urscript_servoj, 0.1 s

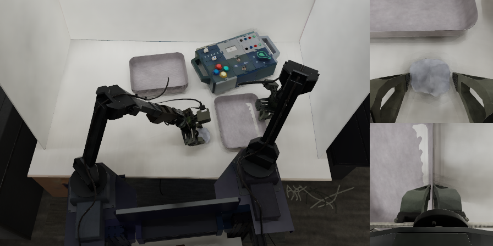R joints -35 19 39 22 43 -53, 258 -394 25, 0 32 -95, 1 -95 -32, 2. L joints -55 28 29 -80 18 108, 204 -128 37, 1 -56 -83, -100 0 -1, 66. Camera -425 15 1233, 50 -6 -86, -12 -99 0
servoj([-0.6097, 0.3363, 0.6859, 0.3862, 0.7520, -0.9253]) # right
rq_move(248) # right
servoj([-0.9685, 0.4814, 0.5110, -1.3933, 0.3116, 1.8884]) # left
rq_move(10) # left

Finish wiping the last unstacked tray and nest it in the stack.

servoj([-0.6080, 0.3423, 0.6845, 0.3821, 0.7615, -0.9205]) # right
rq_move(255) # right
servoj([-0.9662, 0.5045, 0.5150, -1.3978, 0.3150, 1.8936]) # left
rq_move(0) # left
